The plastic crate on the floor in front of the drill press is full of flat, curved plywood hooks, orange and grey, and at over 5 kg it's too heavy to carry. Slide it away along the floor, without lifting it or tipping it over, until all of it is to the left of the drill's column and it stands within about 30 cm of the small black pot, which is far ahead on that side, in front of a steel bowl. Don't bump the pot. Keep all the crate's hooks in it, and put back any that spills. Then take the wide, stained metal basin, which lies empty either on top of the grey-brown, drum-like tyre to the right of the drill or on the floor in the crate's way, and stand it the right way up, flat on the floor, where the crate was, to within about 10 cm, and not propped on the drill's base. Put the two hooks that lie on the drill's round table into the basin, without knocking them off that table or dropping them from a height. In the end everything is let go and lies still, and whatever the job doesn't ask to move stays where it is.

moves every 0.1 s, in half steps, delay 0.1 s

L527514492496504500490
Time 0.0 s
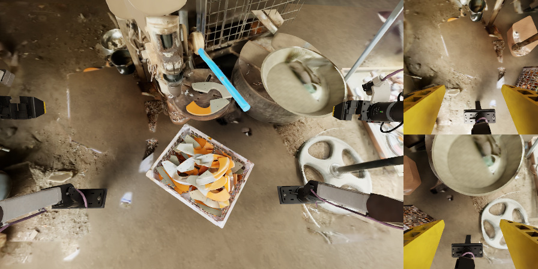C570 R640623323499588547600502499094 L369621319501587548600500498094

L552526482492510499490
L573536474490512499495
L552520476494506499500
L548518478496504502490
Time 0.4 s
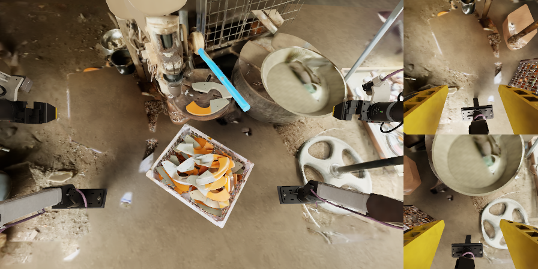C570 R640623323499588547600502499094 L378626317506590543600498490085

L552522478494504501490
L567534472490506503494
L550522478492502501500
L546520480492500501490
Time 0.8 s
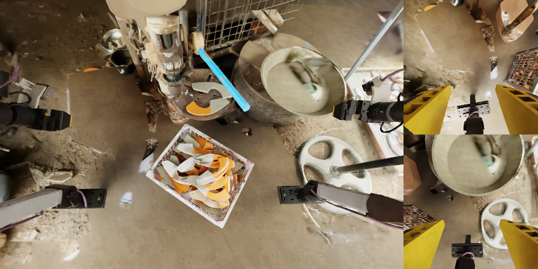C570 R640623323499588547600502499094 L389631313508592537598498483075

L550522478492500503490
L565534472488506505495
L548528476490502503500
L544530480488500505490
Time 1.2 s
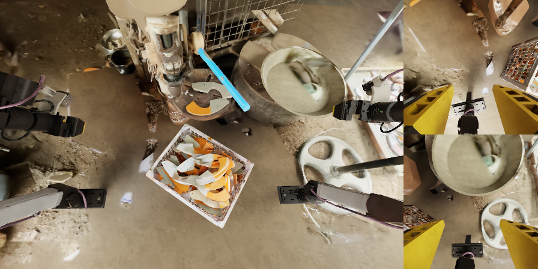C570 R640623323499588547600502499094 L399635309510594532597498476065

L548532480488500505490
L565538474483504507495
L548530478488502505500
L546530480487500507490
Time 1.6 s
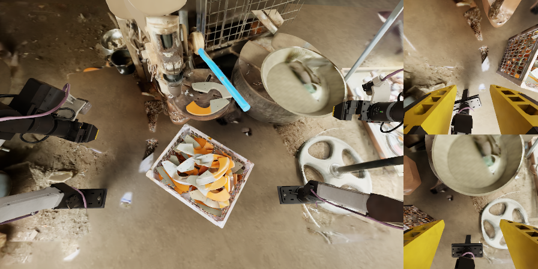C570 R640623323499588547600502499094 L408639306510596526596497472055

L550530476487502507490
L563536471485506509494
L548530478487502507500
L548528478489502507490
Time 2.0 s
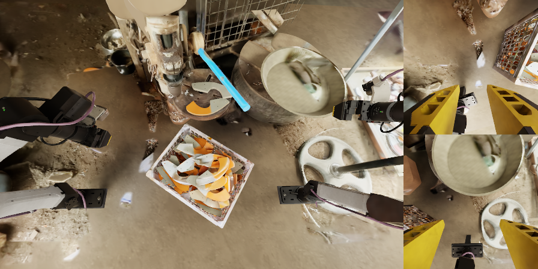C570 R640623323499588547600502499094 L418644302509598518594498467046

L552526474489502507490
L567530468487506509495
L552522476489504507500
L552516478492502505500
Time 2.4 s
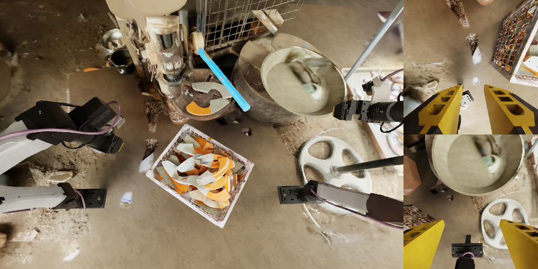C570 R640623323499588547600502499094 L427649298505599511592499462036

L558514475492504503500
L571518468492508503500
L557516473492506503500
L555516471492504503500
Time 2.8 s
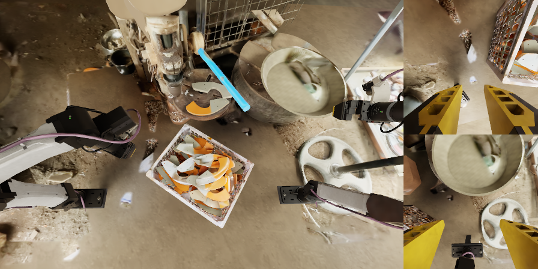C570 R640623323499588547600502499094 L438654293502600506590501456036

L561514469492504501500
L567518466492506503500
L555518469492506503500
L544516474494504503500
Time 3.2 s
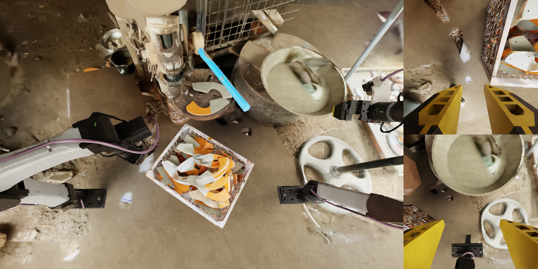C570 R640623323499588547600502499094 L448658289501600502587500451036

L536510477
L536506477498502502500
L534508479
L526506482498502502500
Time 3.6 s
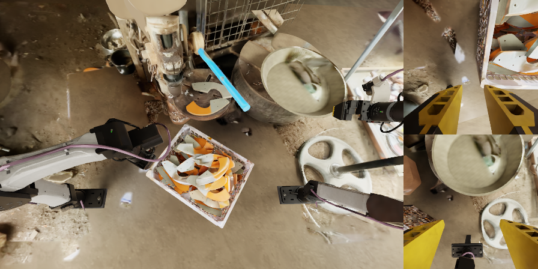C570 R640623323499588547600502499094 L455661285501600501586500449036

L521504486
L517502487
L517502489498500502500
L515504487496502502500
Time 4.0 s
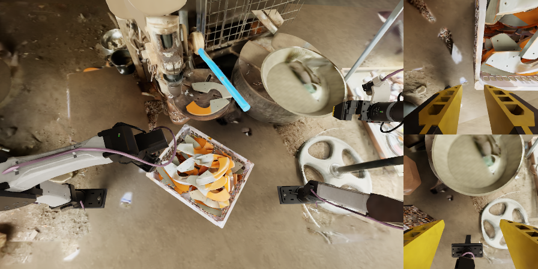C570 R640623323499588547600502499094 L458662284501600501585500448036

L515504487
L513502489
L509498491
L505496494
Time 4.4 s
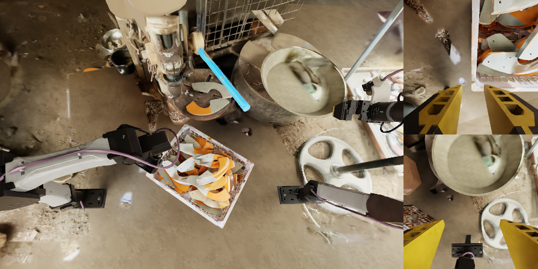C570 R640623323499588547600502499094 L460664283501600500585499447036

L501496494
L501496494
L501498494
L498498496
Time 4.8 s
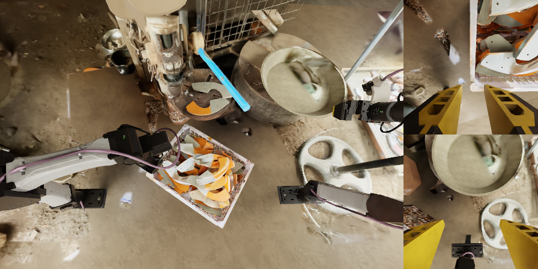C570 R640623323499588547600502499094 L461663283502600500585499447036

L494500495
L492500495
L494500497
hold
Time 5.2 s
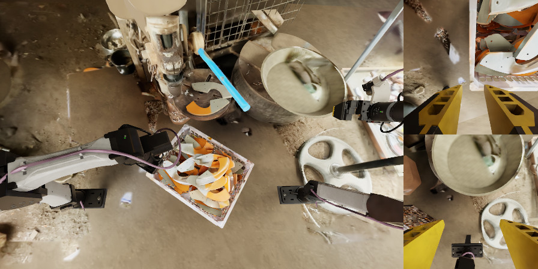C570 R640623323499588547600502499094 L461663282501600500585499447036

hold
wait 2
L495520493
L491540487500502500500
L489558485
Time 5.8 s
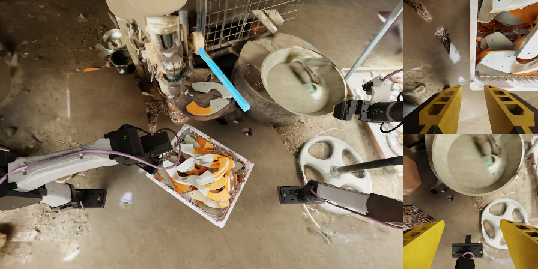C570 R640623323499588547600502499094 L460665282499600499585500447036

L493560489
L504548498505502492500
L508540503505502488500
L512530505505500488488
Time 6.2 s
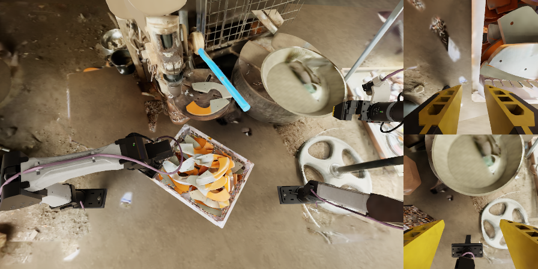C570 R640623323499588547600502499094 L458675279495600497584502446036

L508528505505500490488
L508522505505500492482
L504522502503500494488
L502524502503500494494
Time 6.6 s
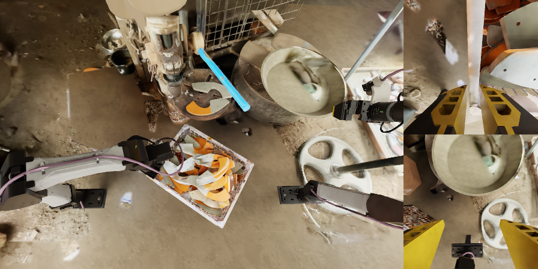C570 R640623323499588547600502499094 L459679279498600498584501446016

L500526500
L498530500
L496530500
L496534500
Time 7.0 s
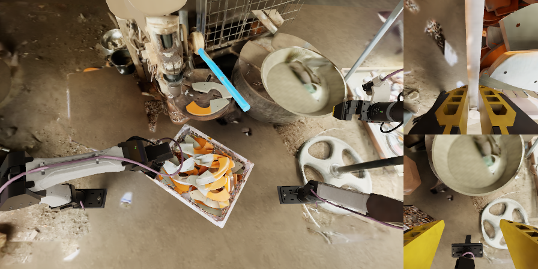C570 R640623323499588547600502499094 L459680280499600499584500446013

L496540500
L496546500
L496548500
L496548500500500502487
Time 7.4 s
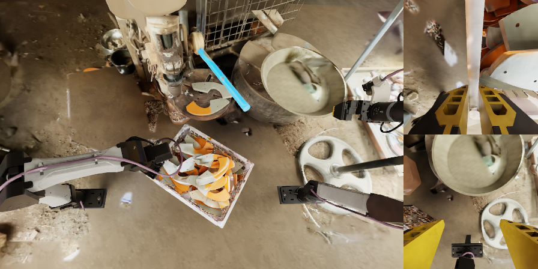C570 R640623323499588547600502499094 L459680280501600499584499446013

L496548500500500504487
L496540500498500502492
L496538500498498502492
L496538500498498502492
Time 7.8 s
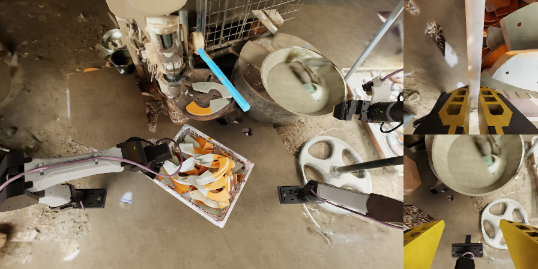C570 R640623323499588547600502499094 L459681280500600500583500445008

L496538500
L496538500
L496538500
L496538500
L496538500
L496538500
L496538500
L496538500
L498502496493494489492
L503464494488490475492
L486452499489484471492
L470444503489478469492
L457440514495472469492
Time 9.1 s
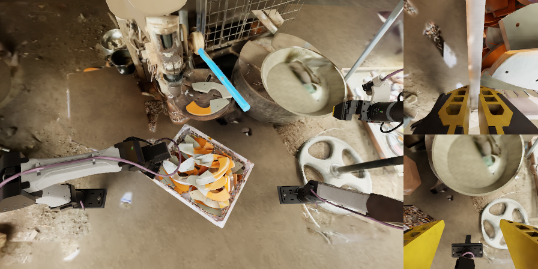C570 R640623323499588547600502499094 L459681280505600499583495445009

L438434525500464476491
L423432529499466484490
L406430536497468492490
L392426543498472498490
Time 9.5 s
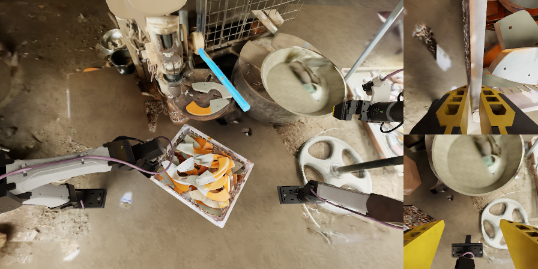C570 R640623323499588547600502499094 L459680280517598496582484445012

L391424547500466500490
L381430548498470500490
L377430549500472504490
L384430546500472504490
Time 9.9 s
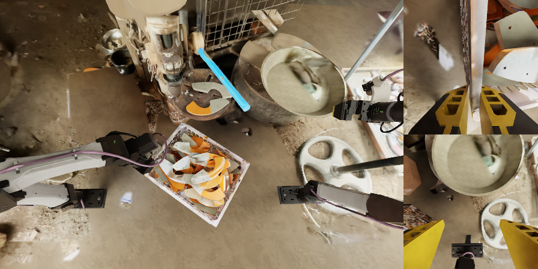C570 R640623323499588547600502499094 L454680282519598493581481444012

L386430546500474504490
L373428553500472502490
L384432544501470506490
L375424551500464502490
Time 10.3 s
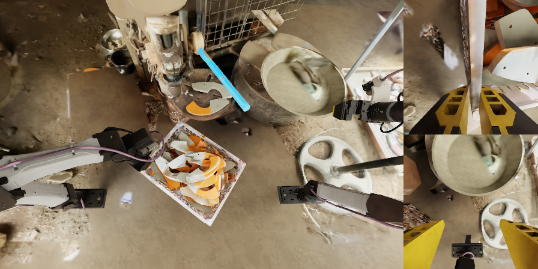C570 R640623323499588547600502499094 L450680285516598492579482441012

L388430542500468498490
L384426544504466504490
L373426549504468504490
L386430542503468506490
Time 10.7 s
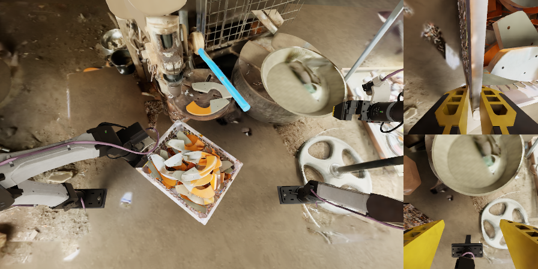C570 R640623323499588547600502499094 L445680288519597488577478440013

L394430539505468507490
L403430536506472505490
L402430538504474502490
L396430543504474502490
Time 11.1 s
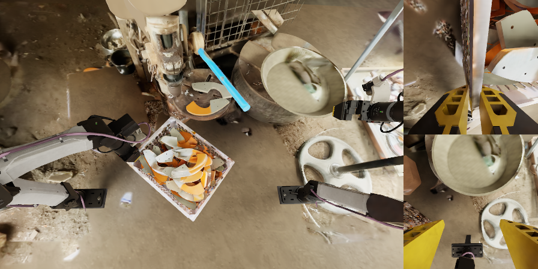C570 R640623323499588547600502499094 L438680292516598487577479440013

L393428547506474503490
L381428556506474503490
L383428556506474505490
L385426556504466502490
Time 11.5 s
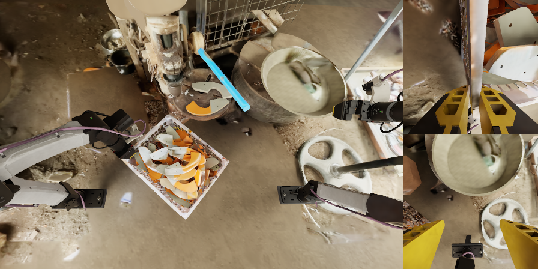C570 R640623323499588547600502499094 L432680296514598487574480436012

L380428558504472500490
L389432552509466507490
L383434556506470503490
L378430560507468507490
